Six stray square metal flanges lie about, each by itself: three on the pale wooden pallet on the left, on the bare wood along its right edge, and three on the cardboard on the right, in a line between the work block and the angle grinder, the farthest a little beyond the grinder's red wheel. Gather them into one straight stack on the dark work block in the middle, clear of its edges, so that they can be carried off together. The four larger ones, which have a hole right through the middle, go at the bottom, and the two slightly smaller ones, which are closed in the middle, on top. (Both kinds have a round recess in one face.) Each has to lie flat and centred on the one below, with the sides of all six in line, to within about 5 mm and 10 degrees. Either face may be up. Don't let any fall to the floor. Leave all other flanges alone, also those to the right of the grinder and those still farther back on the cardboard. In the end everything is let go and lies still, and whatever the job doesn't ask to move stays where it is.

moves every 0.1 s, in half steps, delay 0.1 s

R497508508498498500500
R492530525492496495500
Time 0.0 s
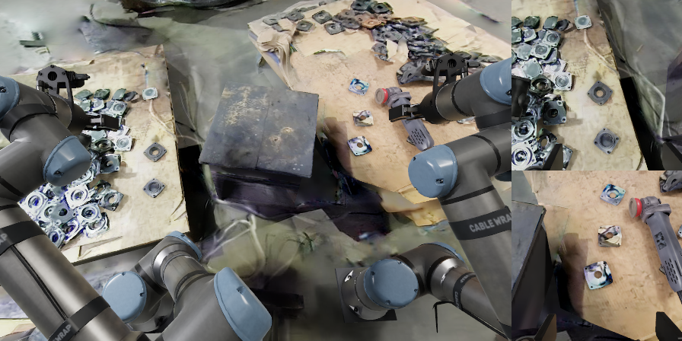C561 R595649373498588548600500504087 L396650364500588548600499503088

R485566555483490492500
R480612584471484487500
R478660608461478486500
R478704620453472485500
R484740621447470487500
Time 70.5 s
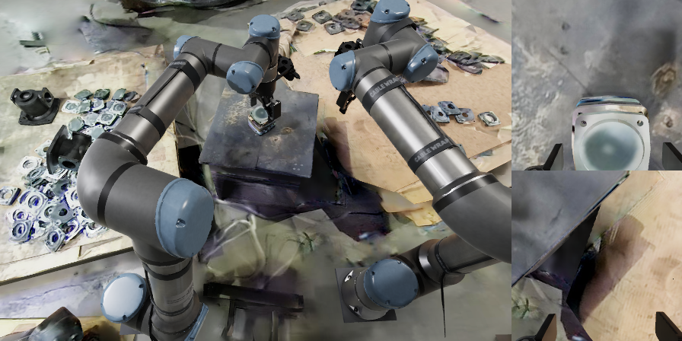C561 R571676405500600500579500562087 L501688407500600499561500421088

L498458502
L496452502
L494450501
L492448501
L492458501
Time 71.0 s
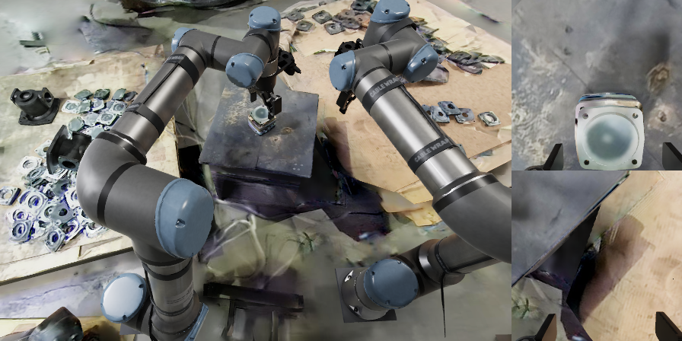C561 R571676405500600500579500562087 L501682407500600499561500421088

L494470499
L496480500
L498488500
L498490502
L498492502
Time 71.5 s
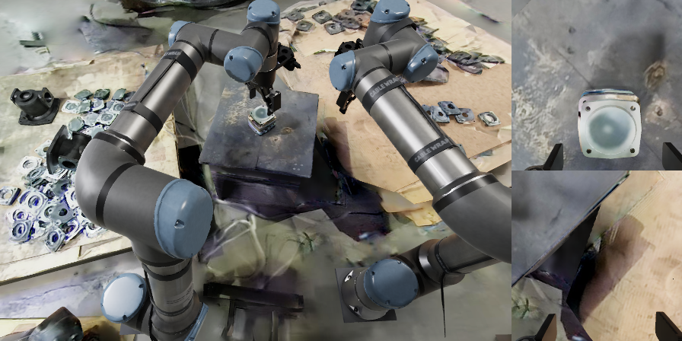C561 R571676405500600500579500562087 L500679407500600499561500421088

L498494502
L498496500
hold
hold
hold
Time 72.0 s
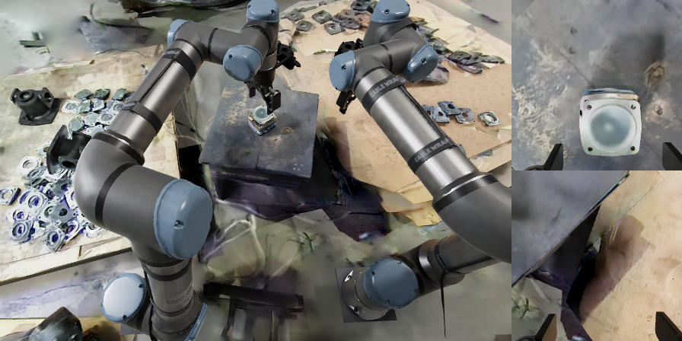C561 R571676405500600500579500562087 L500677407500600500561500421088

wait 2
L490506503
L457516508500498500500
L406530515500494500500
L345548519500490500500
L286568514500486500500
L237588501500482500500
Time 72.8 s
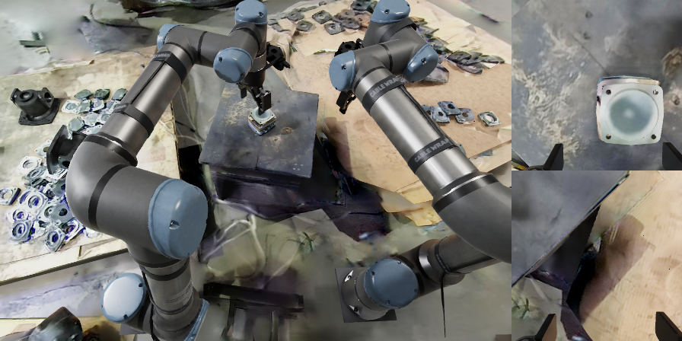C561 R571676405500600500579500562087 L490680409500600500563500422088

L284574493500486500500
L259588473500484500500
L244600445500482500500
L294582450500486500500
L276596422500482500500
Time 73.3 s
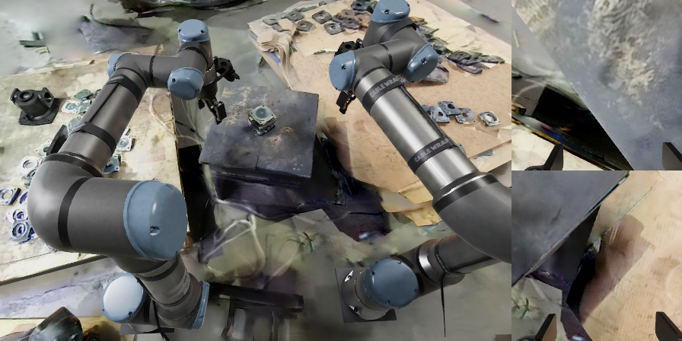C561 R571676405500600500579500562087 L454693407500600500569500428088

L271608394500482500500
L320588408500484500500
L316598386500484500500
L328604369500482500500
L337608354500482500500
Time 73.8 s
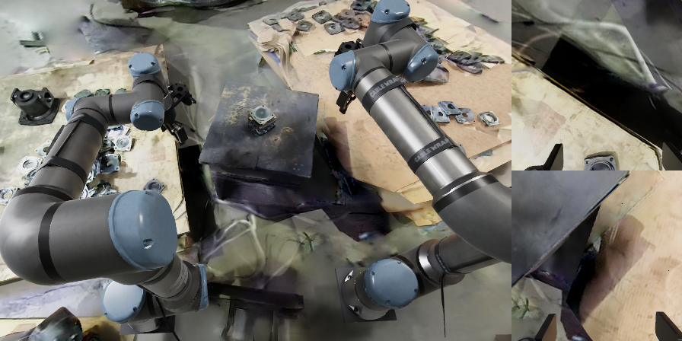C561 R571676405500600500579500562087 L423707394500600500575500434088

L355606352500482500500
L384594364500486500500
L420572394500490500500
L451548429500494500500
L472528459
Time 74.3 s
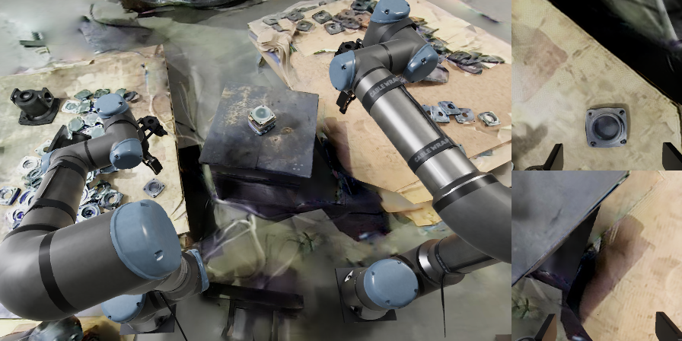C561 R571676405500600500579500562087 L403721374500600500580500440088

L486514479
L493508489
L496504496
hold
hold
